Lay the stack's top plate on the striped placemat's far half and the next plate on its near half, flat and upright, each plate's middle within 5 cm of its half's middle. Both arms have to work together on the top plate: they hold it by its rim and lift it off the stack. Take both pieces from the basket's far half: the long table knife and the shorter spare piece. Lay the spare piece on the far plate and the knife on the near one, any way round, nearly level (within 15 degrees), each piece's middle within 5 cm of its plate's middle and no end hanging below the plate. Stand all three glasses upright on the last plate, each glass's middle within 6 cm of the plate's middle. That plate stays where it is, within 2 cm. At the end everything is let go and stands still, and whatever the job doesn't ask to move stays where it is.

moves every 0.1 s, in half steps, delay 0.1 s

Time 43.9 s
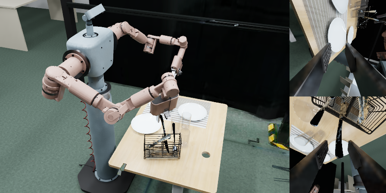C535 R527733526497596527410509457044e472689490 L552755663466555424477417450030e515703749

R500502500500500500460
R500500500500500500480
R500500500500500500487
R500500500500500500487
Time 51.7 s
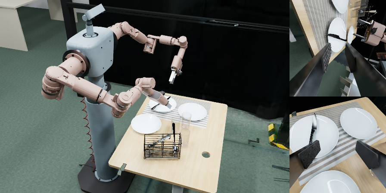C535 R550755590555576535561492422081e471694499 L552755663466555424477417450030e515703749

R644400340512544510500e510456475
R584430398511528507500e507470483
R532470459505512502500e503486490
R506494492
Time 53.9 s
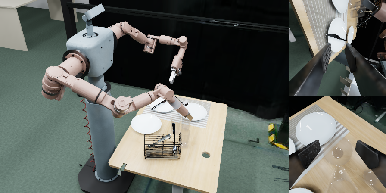C535 R572758567558577527543500410082e471695498 L552755663466555424477417450030e515703749

R500504500500500500460
R500500500500500500460
R500500500500500500460
R500500500502500499460
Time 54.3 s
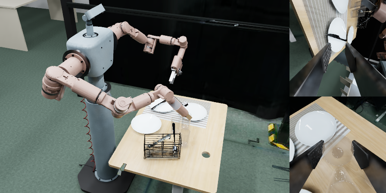C535 R572759567558577527543500410060e471696498 L552755663466555424477417450030e515703749

R500488500
R500476500
R502470499
R502468499
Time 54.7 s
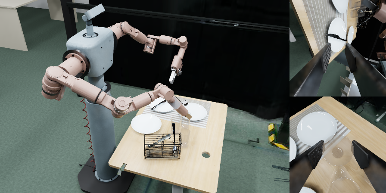C535 R571756567557577528543500410060e471694497 L552755663466555424477417450030e515703749

R502468499
R501468502
R501478502
R502492499
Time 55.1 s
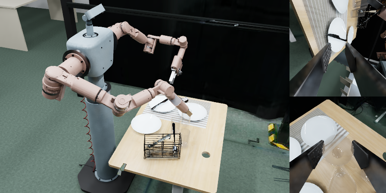C535 R571750567557577528543500410060e472692497 L552755663466555424477417450030e515703749

hold
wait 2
R496490512499494496490e501494496
R477470542499480490490e502482482
R443454578498462484490e500470464
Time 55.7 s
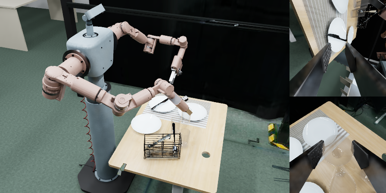C535 R569747571558575531549499413060e472689494 L552755663466555424477417450030e515703749

R397458598498448482490e499456449
R344480598496440489490e495446440
R298512577495438498490e492438437
R275536542494442508490e488438436
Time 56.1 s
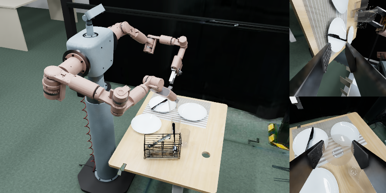C535 R539743591546571553580493440060e471680484 L552755663466555424477417450030e515703749

R282548508493452515490e485442446
R319542488495466517490e487452458
R386526485498480511490e491470474
R456510490498492505490e496488489
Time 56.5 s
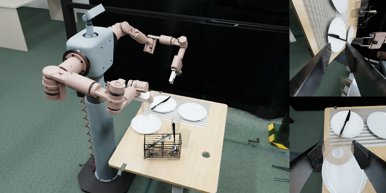C535 R501751591523577560593500464060e469671476 L552755663466555424477417450030e515703749

R492500496
hold
hold
hold
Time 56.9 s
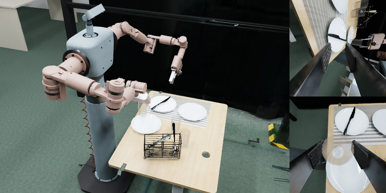C535 R500751591522577559594500465060e468671474 L552755663466555424477417450030e515703749

R501506491
R501512480
R503514473
R503516473
R503516473
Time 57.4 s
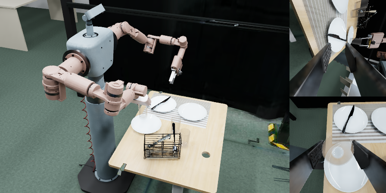C535 R501754586522577559594500465060e467672471 L552755663466555424477417450030e515703749

R501514474
R503512478
R502510489
R501508497
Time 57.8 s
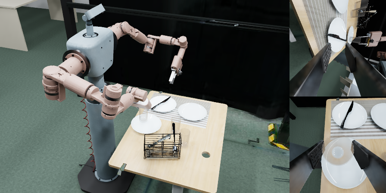C535 R502756582522577559594500465060e465673468 L552755663466555424477417450030e515703749

R498508501
R498510501
R500506500500500500523
R500502500500500500523e503492501
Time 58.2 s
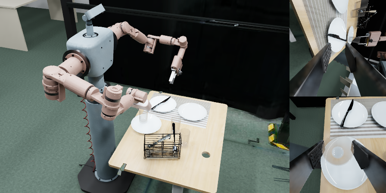C535 R502757582522577559593500464068e465674468 L552755663466555424477417450030e515703749

R500500500500500500514
hold
hold
hold
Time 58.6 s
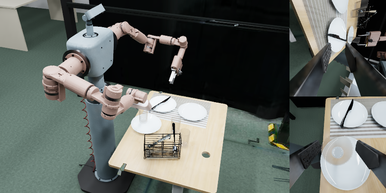C535 R502758582522577560593500464082e465673468 L552755663466555424477417450030e515703749

R500488500
R500476500
R500470500
R500482500
R502482499
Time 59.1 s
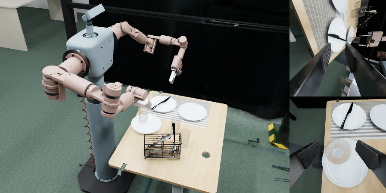C535 R502753583523577560594500465082e465670468 L552755663466555424477417450030e515703749

R500476500
R500470500
R502482499
R502482499
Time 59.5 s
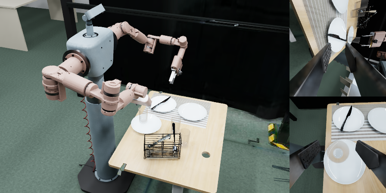C535 R502749583522577560593500465082e465667467 L552755663466555424477417450030e515703749

R499474498
R500470500e499466498
R502482499e500474500
R501494497
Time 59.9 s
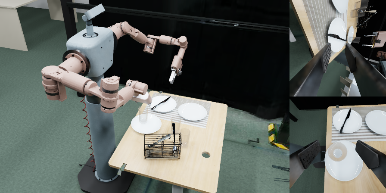C535 R502744582523577559593500464081e465663467 L552755663466555424477417450030e515703749

hold
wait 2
R517500500499504498500e504504505
R568498495495514498500e511514517
R627492482490528495500e522526537
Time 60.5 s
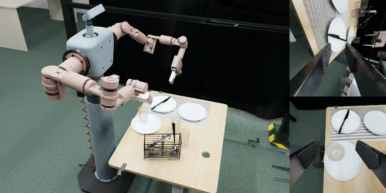C535 R508744581526578557592499460081e466664470 L552755663466555424477417450030e515703749

R665488468488544496500e527536552
R675488450486554503500e529544564
R658496431487562511500e530546572
R620508421492566518500e525544570
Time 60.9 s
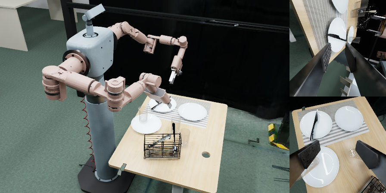C535 R543742570542584535569495428081e471671480 L552755663466555424477417450030e515703749

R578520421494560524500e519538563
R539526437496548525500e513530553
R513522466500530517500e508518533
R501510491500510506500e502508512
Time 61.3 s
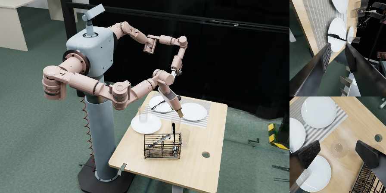C535 R554746556539591517541500409081e474677490 L552755663466555424477417450030e515703749

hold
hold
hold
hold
